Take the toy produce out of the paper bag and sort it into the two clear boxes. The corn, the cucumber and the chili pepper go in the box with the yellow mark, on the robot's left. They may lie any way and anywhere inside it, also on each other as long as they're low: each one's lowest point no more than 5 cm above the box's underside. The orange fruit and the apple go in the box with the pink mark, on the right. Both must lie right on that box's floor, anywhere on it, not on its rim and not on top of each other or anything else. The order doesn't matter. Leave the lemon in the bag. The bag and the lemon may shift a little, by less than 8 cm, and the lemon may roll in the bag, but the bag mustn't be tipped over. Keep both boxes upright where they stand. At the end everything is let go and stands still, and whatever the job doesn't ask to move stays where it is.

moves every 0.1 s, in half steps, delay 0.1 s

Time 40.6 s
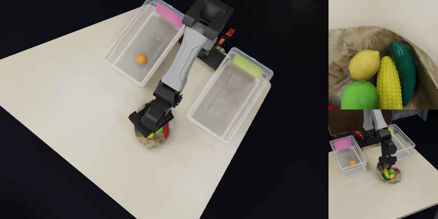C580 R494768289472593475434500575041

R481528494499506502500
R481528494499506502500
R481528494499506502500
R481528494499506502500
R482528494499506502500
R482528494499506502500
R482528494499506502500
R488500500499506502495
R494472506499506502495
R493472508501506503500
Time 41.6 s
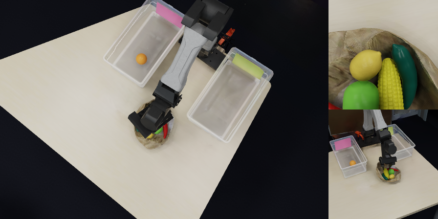C580 R494768289473593474434501575038

R495476509501506503500
R493478508501506503500
R492478509501508503500
R491478508501508503500
R491480508501508503500
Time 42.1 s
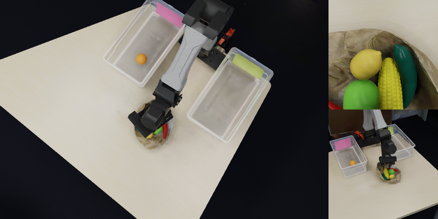C580 R494767289472593475434501575037

R491480504
R492484498
R492486493
R492492493
R494496494
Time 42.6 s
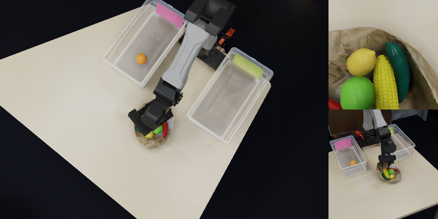C580 R494765291471593477436499577037

R498498496
R498498496
R498498496
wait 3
R492500498
R483498497
R484504495
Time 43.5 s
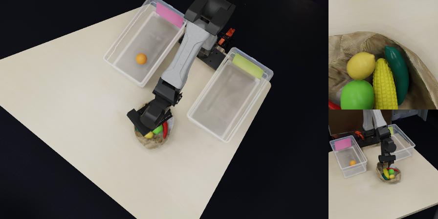C580 R492764290470592476437500578037

R492514498
R501528498504496498500
R501536498504496498500
R501542498504496498500
R501538498504496498500
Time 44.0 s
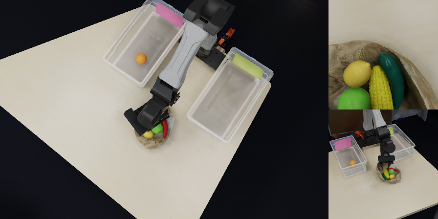C580 R490764289469592476438500579037

R501538498
R501540498
R502546501504496498500
R502546501504496498500
R502540504504496498500
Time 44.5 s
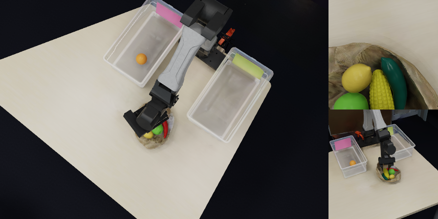C580 R490766288469592475438500579037

R506536506504496498500
R507532508504496498500
R508532509505496496500
R508534509505496496500
R510534510505496496500
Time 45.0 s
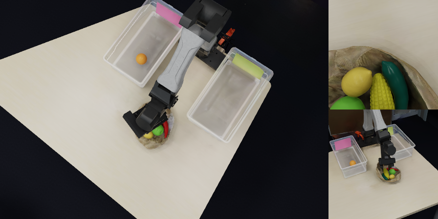C580 R489767288468592475439501579037

R510530510505496496500
R508518507504496498500
R501506498
R498500496
hold
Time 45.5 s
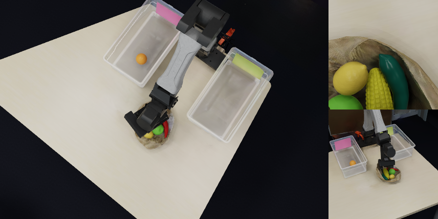C580 R490771289470593477438499578037

hold
hold
hold
R502500501501500498493
R502500501501500498493
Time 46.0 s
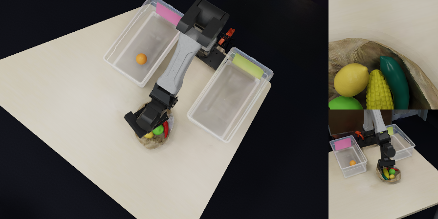C580 R490771289470592477437499578034

R502500501500500500487
R502500501500500500487
R502500501500500500487
R502500501500500500487
R502500501500500500487
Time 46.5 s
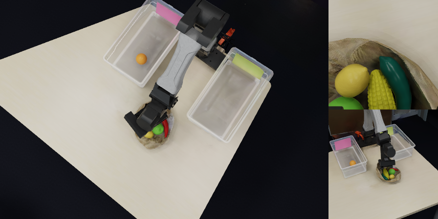C580 R490771289470592477437499578025

R502500501500500500493
R502500501500500500493
R502500501500500500493
hold
hold
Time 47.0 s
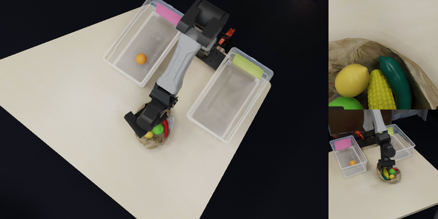C580 R490771289470592477437499578025

hold
R515482518505500496490
R529464533510500494490
R539430541510500494490
R541400542507500495490
R553378533505496499490
R563368522502494501490
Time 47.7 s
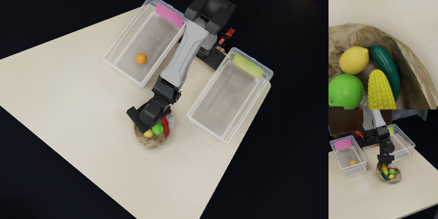C580 R494763294472594479437498577025

R583372516501492503490
R596384521500494504490
R598412526
R590432528503502502490
R578444524502506504490
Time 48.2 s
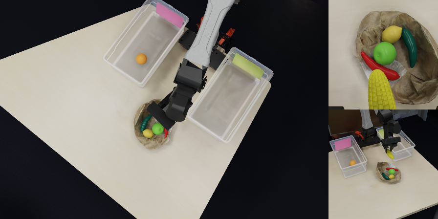C580 R511743294473593473428499569025

R576454516498508503490
R578458508494508506490
R579462504490508506490
R549466503491510504490
R547478499489512503490
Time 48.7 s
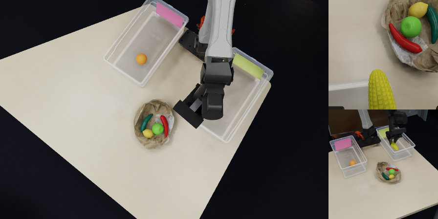C580 R530740296474593472424498565025

R551488495487510502490
R571498492487506502490
R556500495488506500490
R546520496488510500490
R543536490488510500490
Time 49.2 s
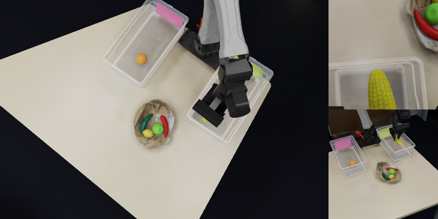C580 R543741296476592468422501563025

R553548484487506499490
R545534478487504499490
R530544476487506499490
R520554477488508500490
R519568483490506501490
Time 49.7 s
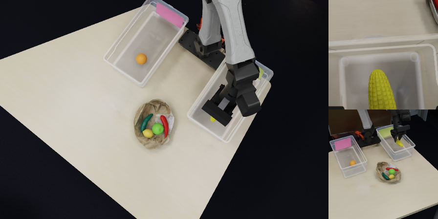C580 R550752297476592468421501562025

R517550482491504499490
R511538481488506500490
R506528478488506500490
R505532484492506502490
R502530489496504502490
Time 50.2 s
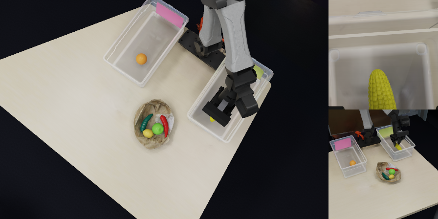C580 R551762299475592470421499562025

R502522489495504501490
R502512485492504502490
R503510483492504502490
R503510483492504502490
R502514485492504502490
